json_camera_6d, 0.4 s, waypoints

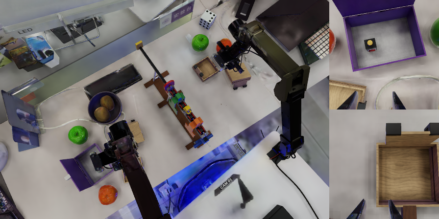R 248 -189 1077, -42 46 78, -55 -81 19, 22. L -203 188 920, -49 38 79, -41 -90 18, 38. Camera 1062, 1 -23 -97
{"right": {"position": [0.248, -0.189, 1.077], "rotation": [-0.721, 0.348, -0.599, -0.549, -0.814, 0.189], "gripper": 0.022}, "left": {"position": [-0.203, 0.188, 0.920], "rotation": [-0.772, 0.235, -0.591, -0.408, -0.896, 0.176], "gripper": 0.038}}

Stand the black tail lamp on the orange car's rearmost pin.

{"right": {"position": [0.248, -0.189, 1.076], "rotation": [-0.722, 0.348, -0.598, -0.548, -0.815, 0.187], "gripper": 0.021}, "left": {"position": [-0.255, 0.229, 0.966], "rotation": [-0.689, 0.388, -0.612, -0.598, -0.782, 0.177], "gripper": 0.038}}
